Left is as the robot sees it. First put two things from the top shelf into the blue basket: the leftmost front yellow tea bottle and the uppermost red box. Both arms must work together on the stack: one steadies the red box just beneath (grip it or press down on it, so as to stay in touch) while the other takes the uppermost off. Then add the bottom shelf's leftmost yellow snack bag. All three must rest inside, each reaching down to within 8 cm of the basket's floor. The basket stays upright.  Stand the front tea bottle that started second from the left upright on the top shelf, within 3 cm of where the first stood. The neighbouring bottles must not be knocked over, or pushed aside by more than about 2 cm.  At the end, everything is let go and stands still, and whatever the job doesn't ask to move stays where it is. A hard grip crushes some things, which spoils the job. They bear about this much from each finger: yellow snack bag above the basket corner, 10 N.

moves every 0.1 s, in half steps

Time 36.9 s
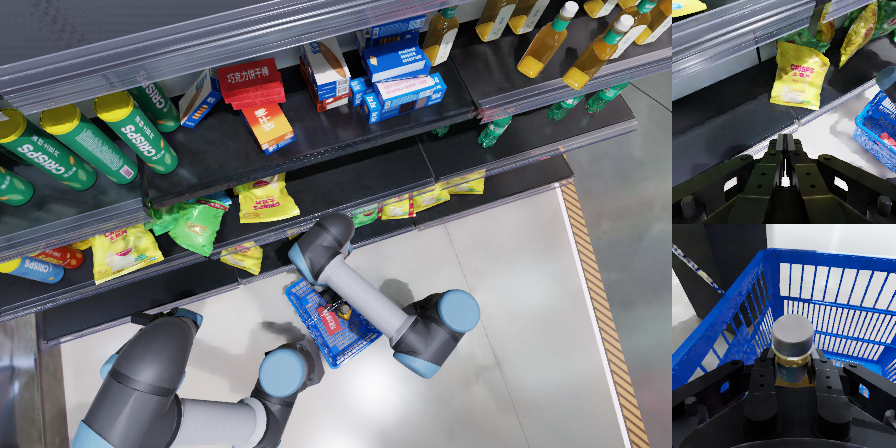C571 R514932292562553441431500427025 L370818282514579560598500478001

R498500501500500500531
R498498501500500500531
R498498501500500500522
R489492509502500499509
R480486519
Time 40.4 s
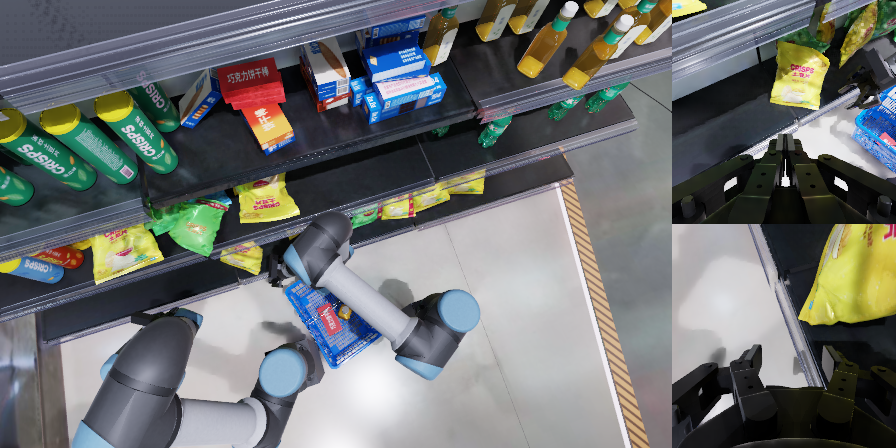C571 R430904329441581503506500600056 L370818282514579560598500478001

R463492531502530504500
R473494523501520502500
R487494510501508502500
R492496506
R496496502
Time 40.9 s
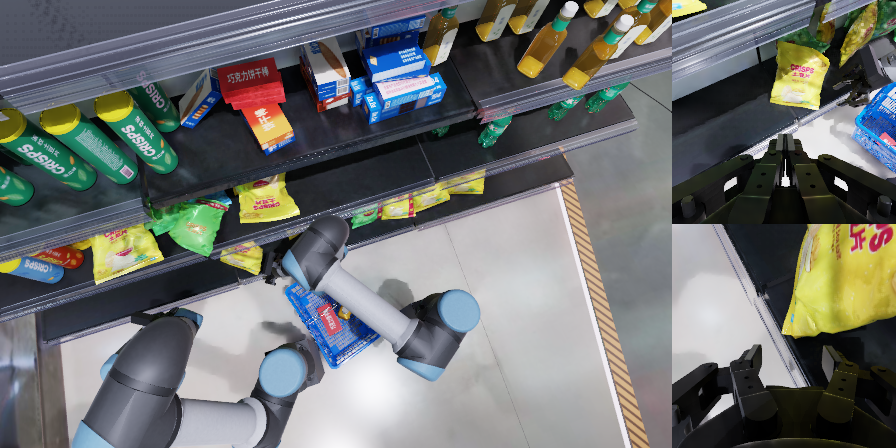C571 R426903333441580510518500598056 L370818282514579560598500478001

R496498502
R496498502
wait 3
R490510502500500500530
R483520505500500500530
R466542508500500500528
R458556509500500500515
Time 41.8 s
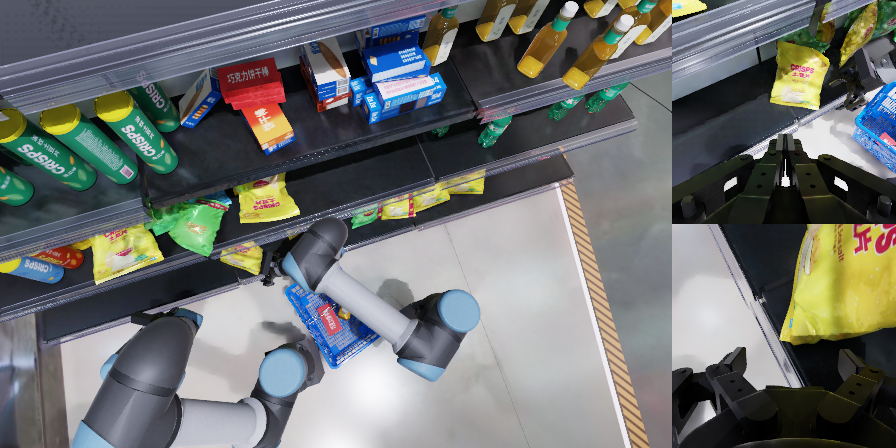C571 R422908334440580511518500598084 L370818282514579560598500478001

R453564507
R457560505
R467548503
R475538502
R486520488
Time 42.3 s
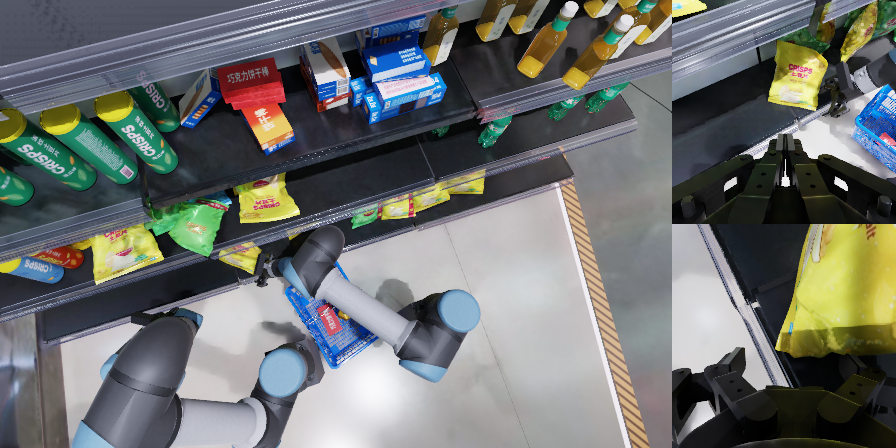C571 R414918335440580511518500598085 L370818282514579560598500478001

R491508478
R483502470499508498500
R469500472499516498500
R461500475500518500500
R467500479500516500500
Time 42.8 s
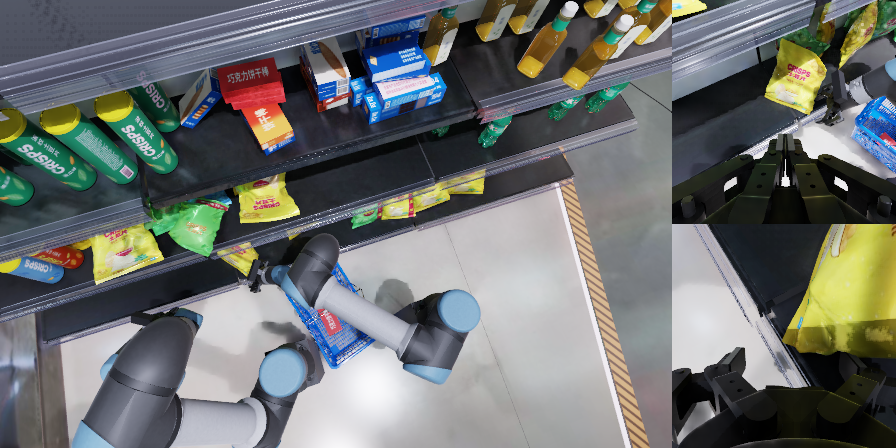C571 R408919329442580515526500597085 L370818282514579560598500478001

R485498496500508500500
R501496506
R518484512
R524470509
R530454504
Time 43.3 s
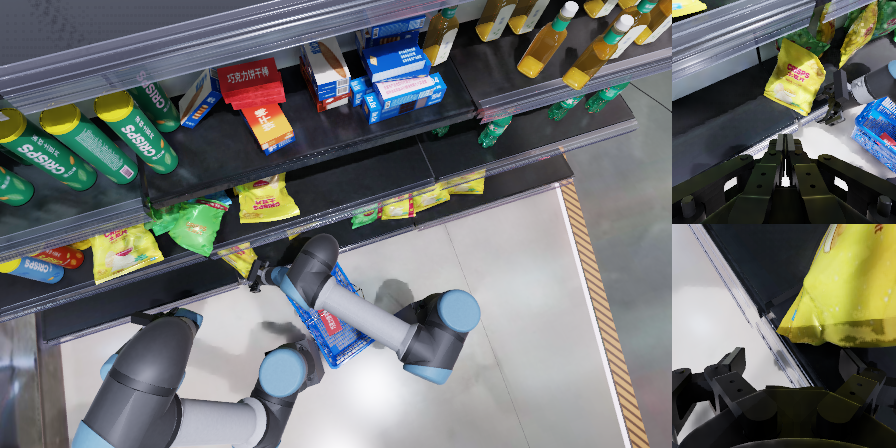C571 R409917329442580516528501596085 L370818282514579560598500478001

R533446501
R525456502498504505500
R515468509495506509500
R506480515492510517500
R511482515489510520500
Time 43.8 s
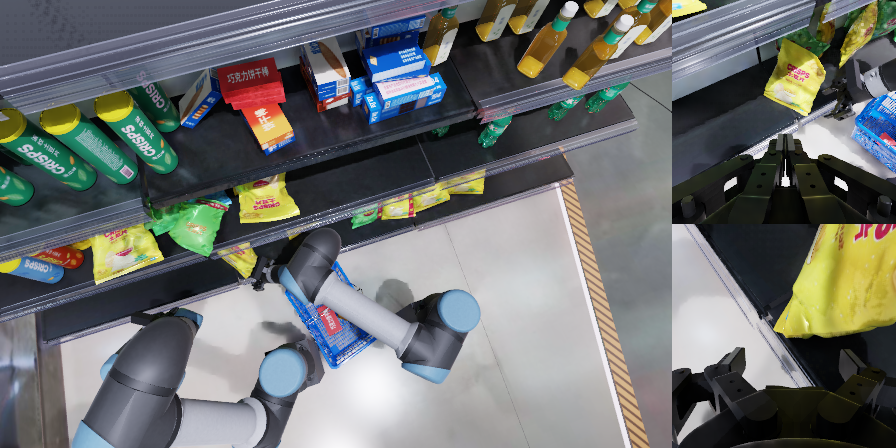C571 R415909330438577516532506595085 L370818282514579560598500478001

R516474517484516529500
R522470521480520535500
R529462527477528543500
R531460532477530547500
R535456535475532548500
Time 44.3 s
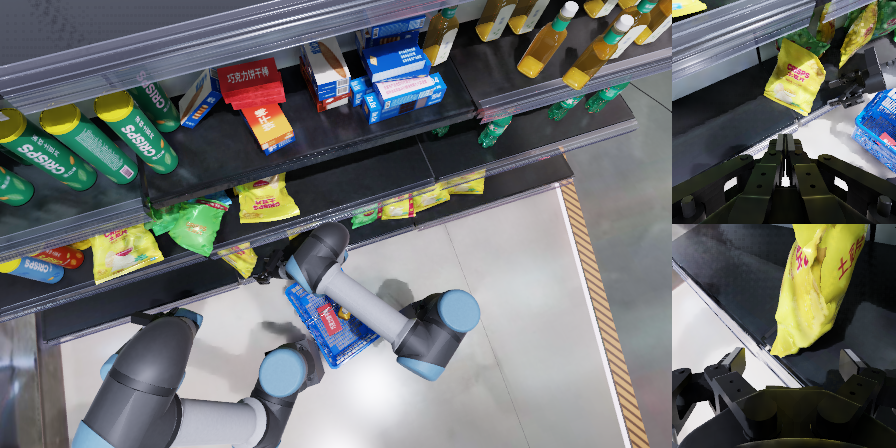C571 R419901335420557519542532585085 L370818282514579560598500478001

R534458540474530546500
R531462541477524538500
R526468541481520532500
R518478532488512523500
R513484525492510517500
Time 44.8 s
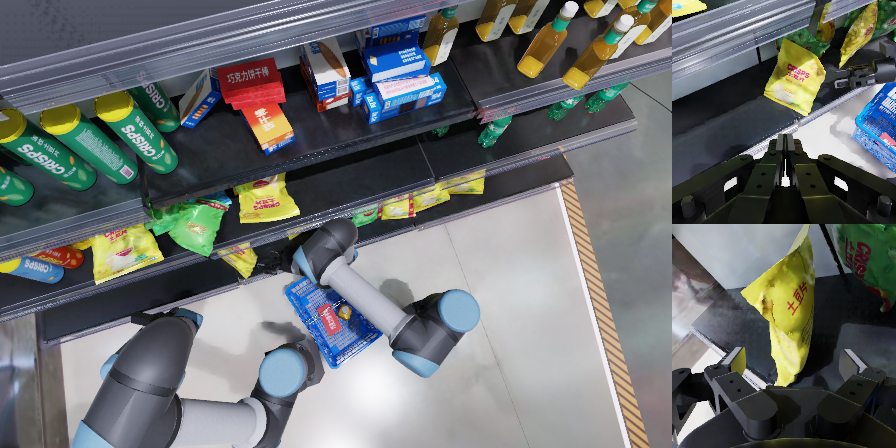C571 R425893343411538525544555571085 L370818282514579560598500478001

R507494512496504506500
R505496507
hold
R500498504
R500498504
R500498504
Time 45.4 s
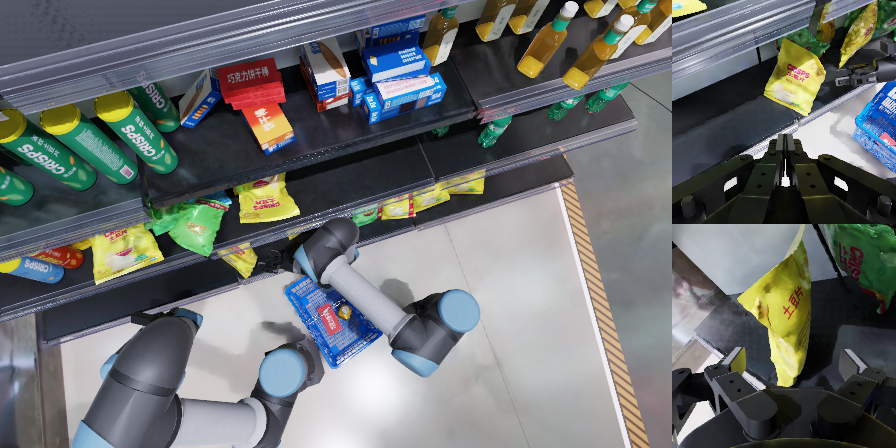C571 R426893344411537526544557570085 L370818282514579560598500478001

hold
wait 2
R486502504500500500495
R472506505500502500495
R450514510500502500495
R440524513
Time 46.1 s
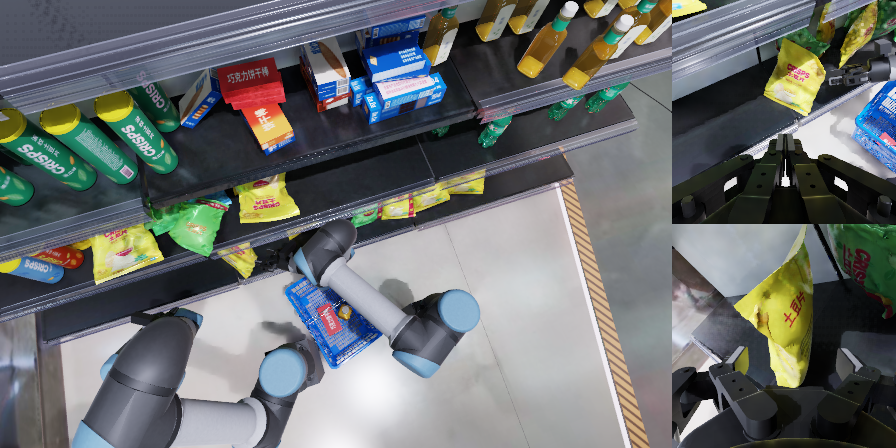C571 R420894346411537527544556570080 L370818282514579560598500478001

R436530514
R440530513
R452526510
R460524508
R472520505
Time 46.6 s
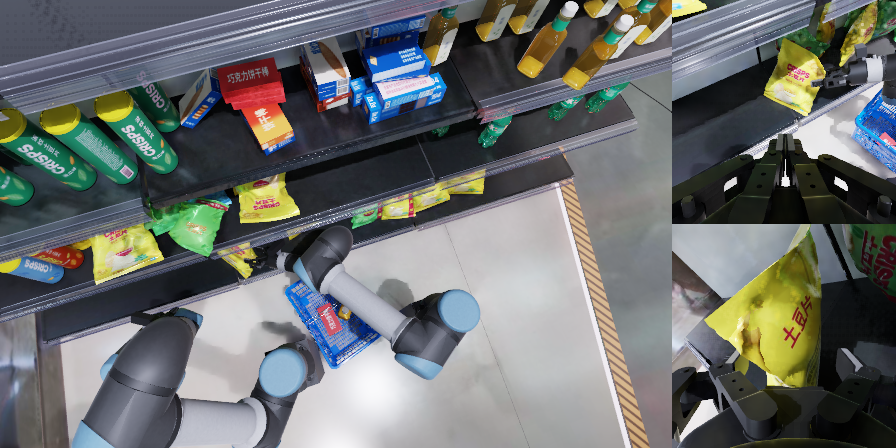C571 R408898350411536527544556570080 L370818282514579560598500478001

R477518501
R490512498
R496510495
R502508495
R502506495
R503506497
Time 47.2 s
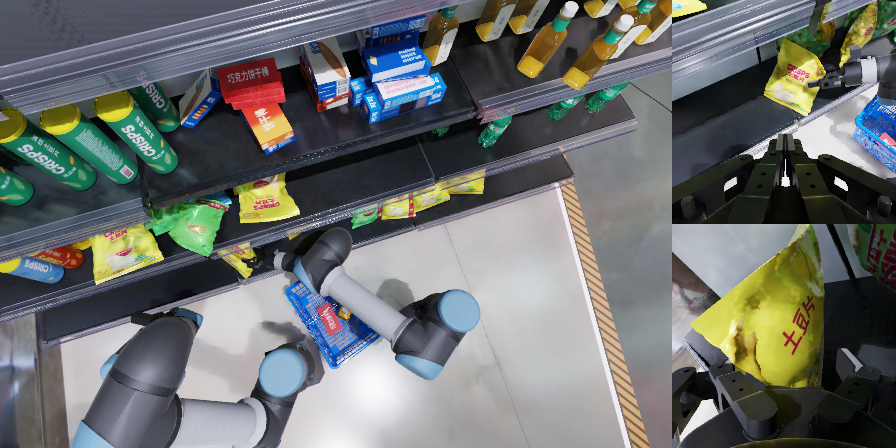C571 R405900350411537527544556570080 L370818282514579560598500478001

R503506497
R501504497
hold
hold
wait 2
R500500500500500500469
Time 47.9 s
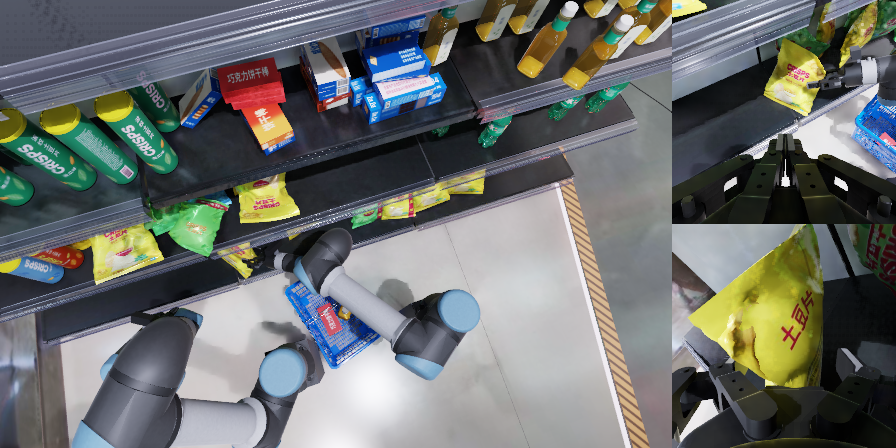C571 R406900350411537527544557570080 L370818282514579560598500478001

R500500500500500500469
R500500500500500500471
R500500500500500500487
hold
hold
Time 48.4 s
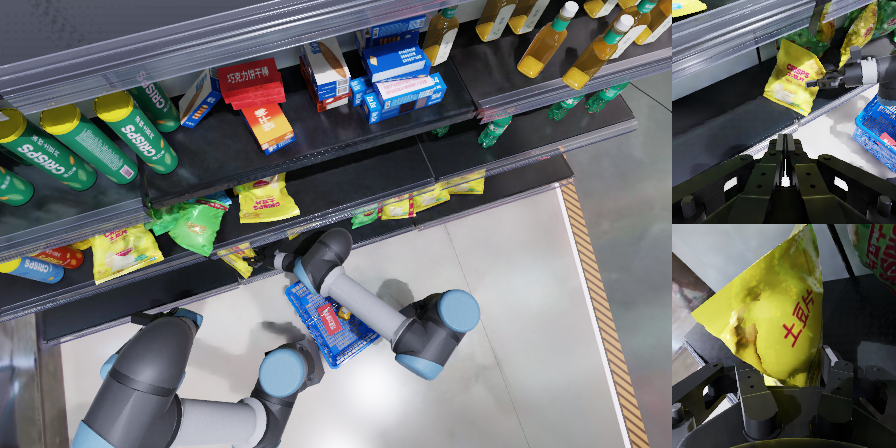C571 R406900350411537527544557570049 L370818282514579560598500478001

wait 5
R500494500
R502488499
R505480496
R506472493
R507470495
R505470496
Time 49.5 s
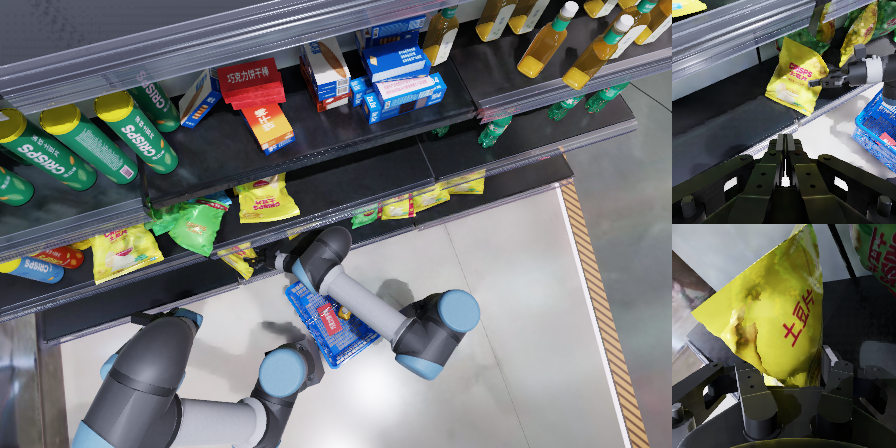C571 R408897348411537527545557569049 L370818282514579560598500478001

R500478500
R496484502
R495490504
R495490504
R495490504
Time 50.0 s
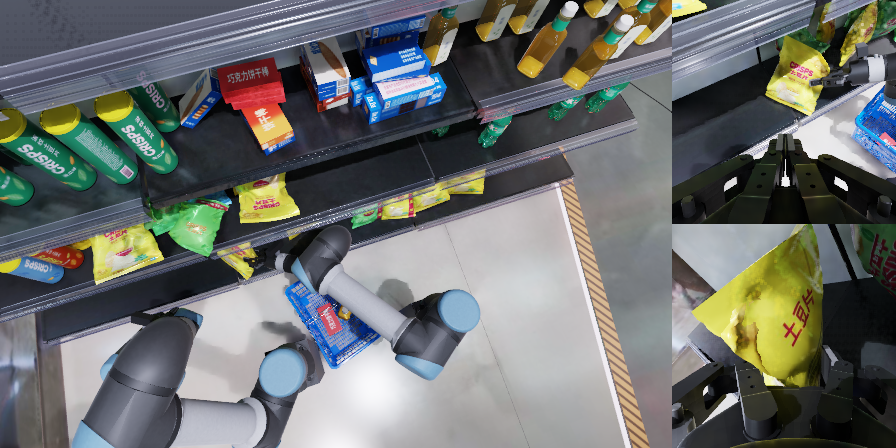C571 R408896348411537527544557569049 L370818282514579560598500478001

R497492503
R499496503
hold
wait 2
R508492494502498499500
R518486486
